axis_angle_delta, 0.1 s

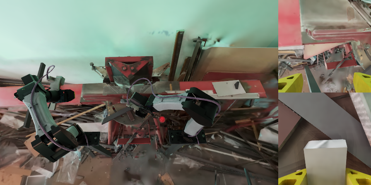R 164 -36 21, 23 26 -94, 90 -42 11, 33. L 192 347 191, 44 -28 -85, -5 -96 29, 54. Camera -183 -44 919, 47 1 -88, -2 -100 -2

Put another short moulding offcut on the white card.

right position: -0.1 -0.1 0.7; rotation: -0.88 0.47 -0.01 0.1; gripper: 0.0
left position: -2.1 -3.6 1.7; rotation: -0.99 0.08 0.12 5.7; gripper: 5.5
